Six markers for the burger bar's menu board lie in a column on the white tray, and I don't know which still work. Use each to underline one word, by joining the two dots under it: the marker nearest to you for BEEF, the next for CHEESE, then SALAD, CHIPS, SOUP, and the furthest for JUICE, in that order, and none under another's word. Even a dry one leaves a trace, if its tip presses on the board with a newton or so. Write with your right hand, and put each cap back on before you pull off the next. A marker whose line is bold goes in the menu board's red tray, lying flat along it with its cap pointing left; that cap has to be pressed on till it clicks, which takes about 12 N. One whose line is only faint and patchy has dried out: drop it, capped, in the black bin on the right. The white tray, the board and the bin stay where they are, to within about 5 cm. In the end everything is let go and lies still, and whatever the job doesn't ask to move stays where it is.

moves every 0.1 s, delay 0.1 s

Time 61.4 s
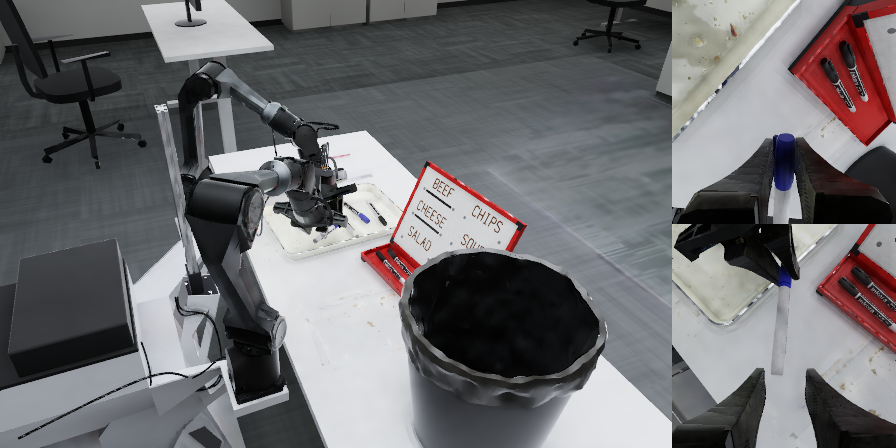C533 R490668499517588545593500464031 L502684526533587462587456476015

hold
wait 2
R500512509500505501500
R501523518499509501500
R503531522499508501500
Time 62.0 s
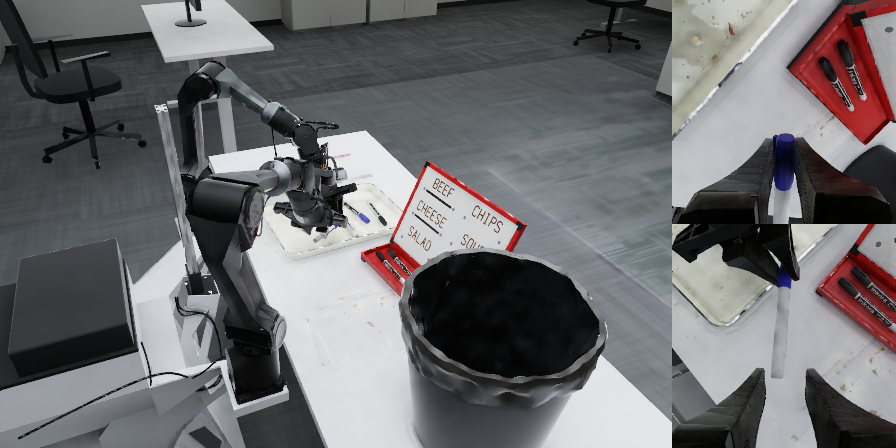C533 R490669500518588544593500462031 L502683526533586462586456476015

R505532520499505500500
R504523514
R502514509
R501506504500500500492
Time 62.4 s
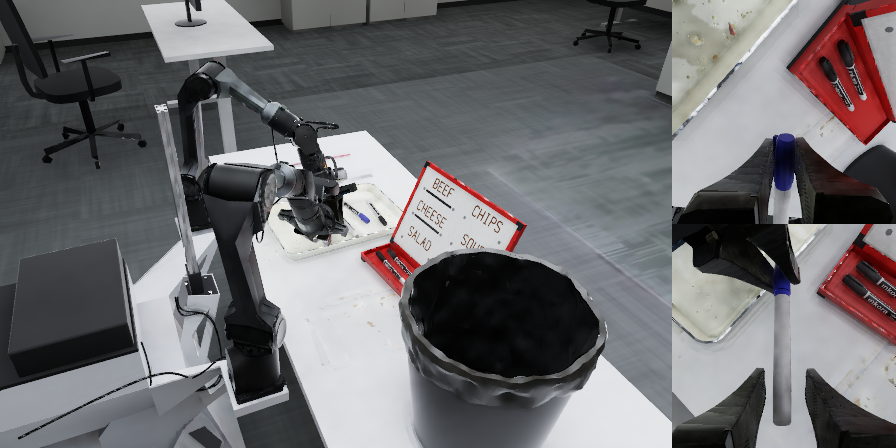C533 R492678506521588542590499457031 L502683526533586462586456476015

R500502501500500500492
R499501499500500500471
R499500499499500501475
R498502495498500501488 L503501505501500499490
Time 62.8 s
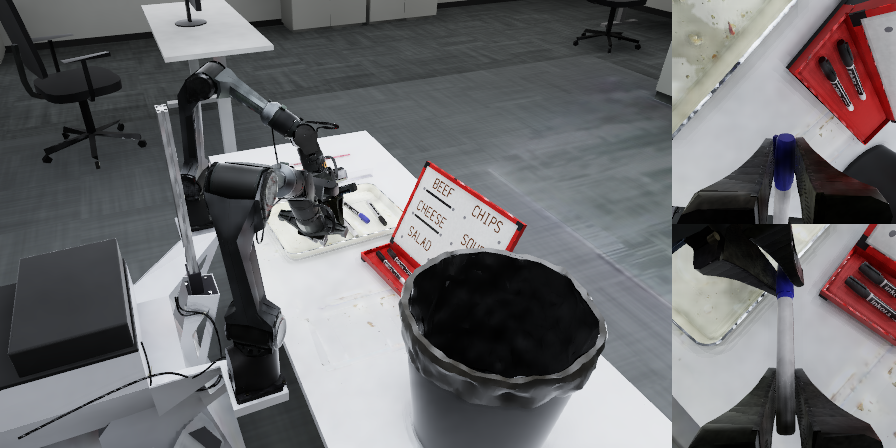C533 R492679506521588543590500457013 L502683525533586462586456476015

R497504490496500501488 L506501509502498498490
R496506486494501502488 L509501515503497497490
R495507481493501502490 L513501519504496495490
R494508478492501503490 L515502524504496495490
R493509474491501503490 L518502528505495494490
R492506473492501502490 L517504528504496495490
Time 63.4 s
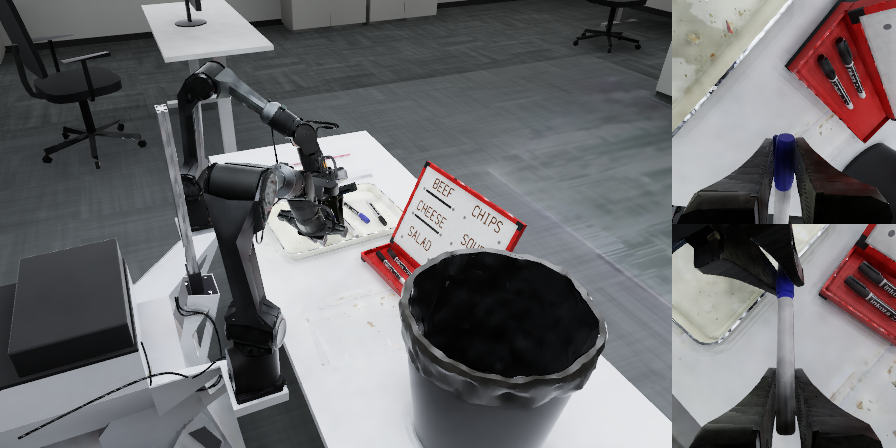C533 R492678506521588543590500457012 L502683525533586461586455475015

R491503473494500501490 L515505527503496497490
R490499473496500501490 L511506524502497499490
R490496477499499500490 L504506514501499501490
R502493472 L495504511
